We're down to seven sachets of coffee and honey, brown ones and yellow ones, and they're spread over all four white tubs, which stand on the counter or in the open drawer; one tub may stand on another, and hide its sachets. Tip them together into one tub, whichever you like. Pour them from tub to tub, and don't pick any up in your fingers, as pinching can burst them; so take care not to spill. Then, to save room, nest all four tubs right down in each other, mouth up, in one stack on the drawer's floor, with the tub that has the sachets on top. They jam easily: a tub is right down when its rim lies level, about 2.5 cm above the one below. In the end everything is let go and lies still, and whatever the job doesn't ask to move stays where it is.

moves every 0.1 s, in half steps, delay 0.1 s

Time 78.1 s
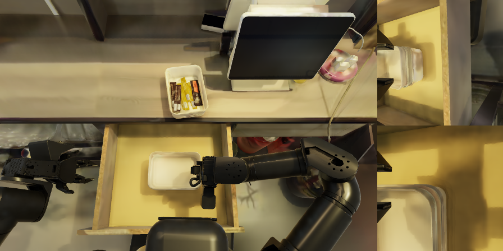C568 R520735296490598519401490499039e602642278 L424693286546588509500490599039e372659202

R491414533500508502500
R487404557504518502500
R486412566504528502500
R484418566504534502500
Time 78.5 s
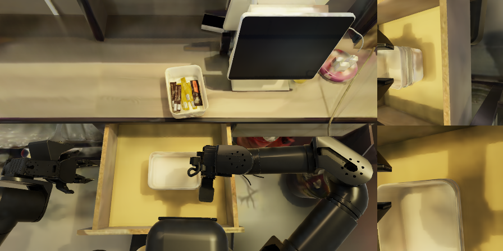C568 R519718304492598519401490512039e602636277 L424693286546588509500490599039e372659202

R484420562504536502500
R483422558504536502500
R483424558502536500500
R486444544502526500500
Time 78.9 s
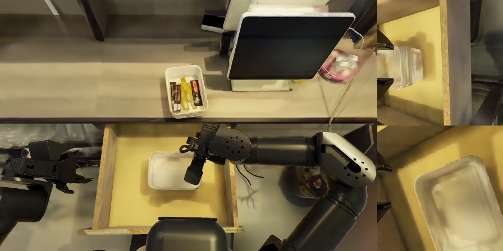C568 R517705314497598521407490535039e598632279 L424693286546588509500490599039e372659202

R491464529504516502500
R497484510502506502500
R498492504
hold
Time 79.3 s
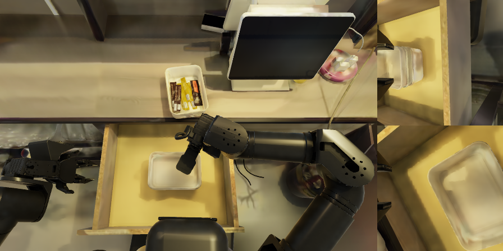C568 R515699319499597523411489544039e595629280 L424693286546588509500490599039e372659202

hold
R495494511498508504500e496502502
R481480536495526515500e489510509
R466466568493548527500e478520518
R462456586485566536500e470528525
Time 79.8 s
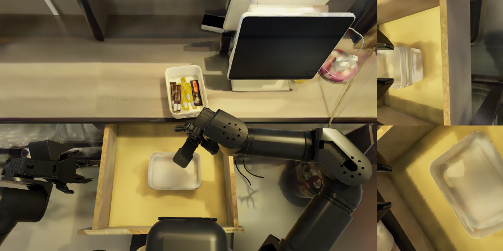C568 R512696326494598520422483560039e593631282 L424693286546588509500490599039e372659202

R466456590478576540500e466536525
R474464583472576541500e466538525
R484478564469570537500e470538521
R492488545471556529500e475532516
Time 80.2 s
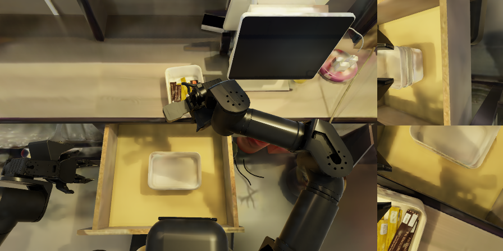C568 R507689341477597511464481591039e587637285 L424693286546588509500490599039e372659202

R496496524480534518500e485522509
R497500510493514509500e494510505
hold
hold
